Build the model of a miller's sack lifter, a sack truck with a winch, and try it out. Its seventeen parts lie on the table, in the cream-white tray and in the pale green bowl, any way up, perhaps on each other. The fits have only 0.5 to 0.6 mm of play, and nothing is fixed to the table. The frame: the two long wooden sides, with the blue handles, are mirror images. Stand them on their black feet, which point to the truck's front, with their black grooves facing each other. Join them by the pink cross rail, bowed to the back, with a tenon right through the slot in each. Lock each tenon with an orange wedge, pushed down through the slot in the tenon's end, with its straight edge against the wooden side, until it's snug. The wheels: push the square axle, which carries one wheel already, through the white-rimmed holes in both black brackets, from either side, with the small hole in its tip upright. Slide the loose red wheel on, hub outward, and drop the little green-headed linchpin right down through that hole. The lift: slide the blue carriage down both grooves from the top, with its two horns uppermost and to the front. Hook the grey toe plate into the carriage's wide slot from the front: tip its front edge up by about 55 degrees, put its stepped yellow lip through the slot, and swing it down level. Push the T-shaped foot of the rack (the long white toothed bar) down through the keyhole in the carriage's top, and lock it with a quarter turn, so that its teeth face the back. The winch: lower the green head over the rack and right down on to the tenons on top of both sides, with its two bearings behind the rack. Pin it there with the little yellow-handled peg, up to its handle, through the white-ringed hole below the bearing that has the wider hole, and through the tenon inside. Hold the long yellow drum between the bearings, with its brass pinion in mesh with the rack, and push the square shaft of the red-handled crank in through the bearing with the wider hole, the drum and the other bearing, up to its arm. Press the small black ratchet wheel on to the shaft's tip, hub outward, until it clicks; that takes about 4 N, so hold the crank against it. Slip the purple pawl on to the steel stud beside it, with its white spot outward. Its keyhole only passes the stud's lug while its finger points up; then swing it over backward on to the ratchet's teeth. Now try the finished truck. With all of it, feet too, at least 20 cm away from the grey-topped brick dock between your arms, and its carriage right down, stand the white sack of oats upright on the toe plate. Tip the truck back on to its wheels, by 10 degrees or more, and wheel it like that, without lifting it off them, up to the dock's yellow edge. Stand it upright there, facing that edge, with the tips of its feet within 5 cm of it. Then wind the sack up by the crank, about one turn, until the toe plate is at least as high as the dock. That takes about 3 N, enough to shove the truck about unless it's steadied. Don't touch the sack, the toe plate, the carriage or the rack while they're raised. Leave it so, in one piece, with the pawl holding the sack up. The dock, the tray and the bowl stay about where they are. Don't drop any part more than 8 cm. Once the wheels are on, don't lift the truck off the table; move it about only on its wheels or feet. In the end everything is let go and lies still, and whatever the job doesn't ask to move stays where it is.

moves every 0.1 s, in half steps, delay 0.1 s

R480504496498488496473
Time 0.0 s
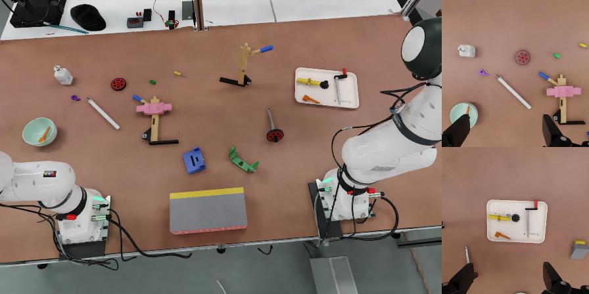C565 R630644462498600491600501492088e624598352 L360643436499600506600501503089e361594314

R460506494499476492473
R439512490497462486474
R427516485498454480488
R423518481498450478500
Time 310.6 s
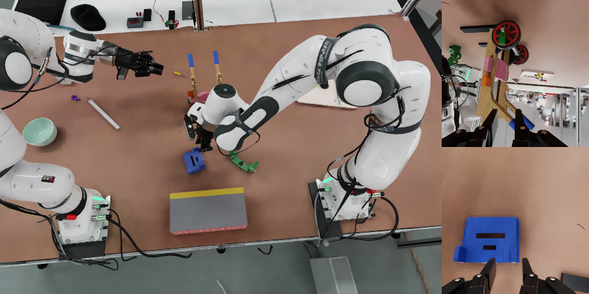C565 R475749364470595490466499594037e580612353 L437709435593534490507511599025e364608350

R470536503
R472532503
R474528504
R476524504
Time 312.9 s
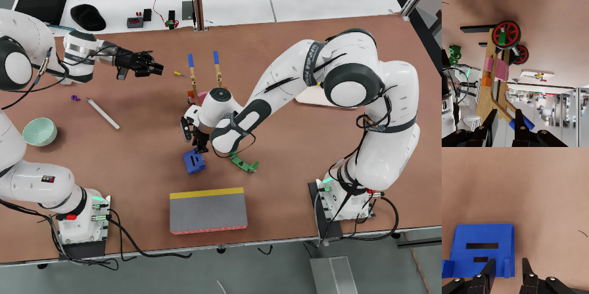C565 R471754365469594490468499595037e576616355 L437709435593534490507511599025e364608350

hold
hold
hold
R500500500498500500462
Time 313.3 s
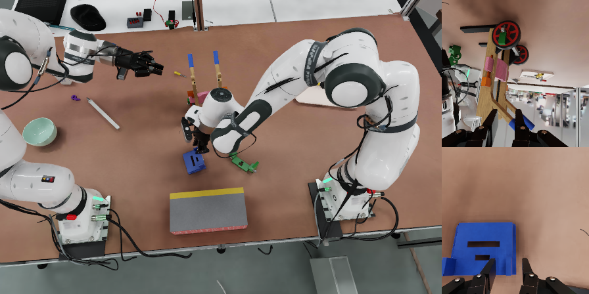C565 R472754365469595490468499595037e576616355 L437709435593534490507511599025e364608350

R500500500498500500462
R500500500498500500462
R500500500498500500477
R500500500498500500492
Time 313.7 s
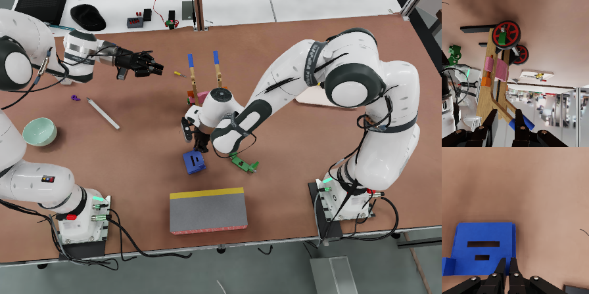C565 R472754365469595490468499595007e576616355 L437709435593534490507511599025e364608350

R500500500498500500493
R500500500498500500493
R498500498498500500493
hold
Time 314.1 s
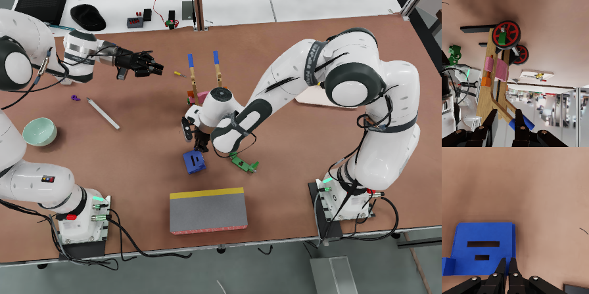C565 R472754365469595490468500595007e576616355 L437709435593534490507511599025e364608350

R496500498
R496500498
hold
hold
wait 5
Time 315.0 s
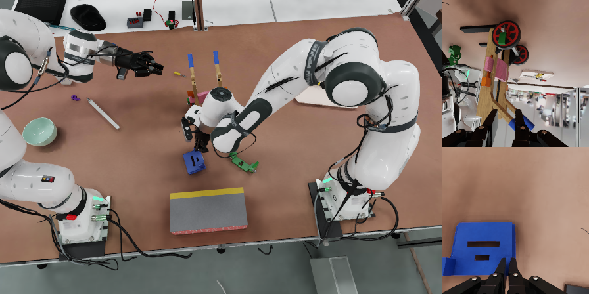C565 R472754365469595489468500595007e576616356 L437709435593534490507511599025e364608350

R496492502
R498484502
R498466502
R502452500
R504444502
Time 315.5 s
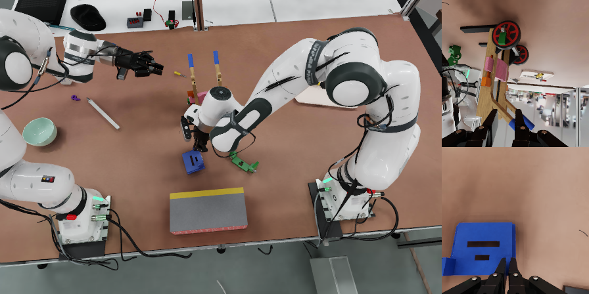C565 R471752364469594489468501595007e577615355 L437709435593534490507511599025e364608350

R506440503
R508458503
R510474501
R510490501
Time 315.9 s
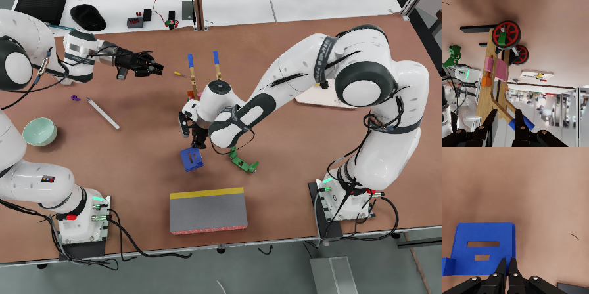C565 R470745365469594489468501595007e580612353 L437709435593534490507511599025e364608350

R512498501
R512500501
R512500501
R510500501
R508498501
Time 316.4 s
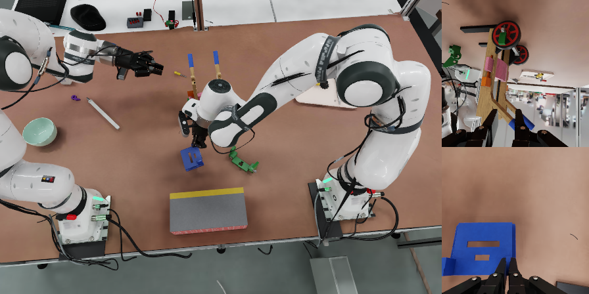C565 R471744365469594489468501595007e580611353 L437709435593534490507511599025e364608350

R506496501
R504496500
R502496498
hold
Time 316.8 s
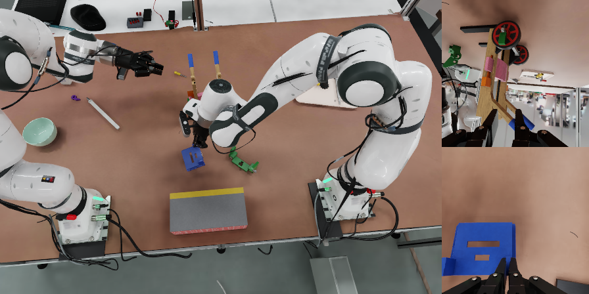C565 R472744365469595489468501595007e581611353 L437709435593534490507511599025e364608350

hold
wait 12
R499486510508494497493 L501484486
R500470518517486491493 L502468474
R503448530528476484493 L504440450
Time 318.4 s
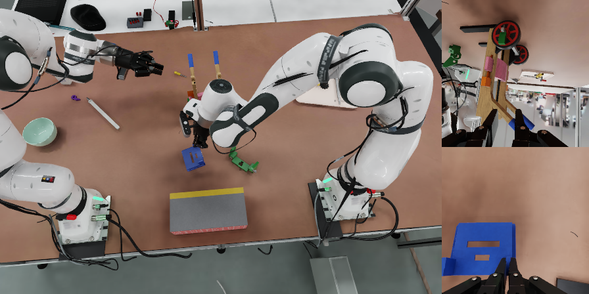C565 R472743365469595490467500594007e581610352 L438709435593534490507511599025e364608349

R505428539534470479493 L504414428
R506414543538470475493 L504394410
R506408543540470476493 L503384398
R508410545542470476493 L501390400
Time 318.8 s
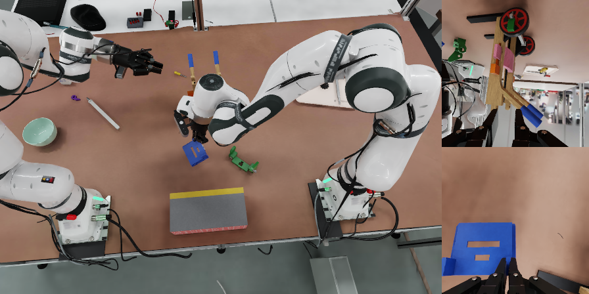C565 R472735369478598499452490587007e583608347 L439699428594534489508509599025e364603341

R508414547542470476493 L501400404
R508418549542470476493 L499422418
R507418551544470476493 L498440432
R505418553544470476493 L498464452
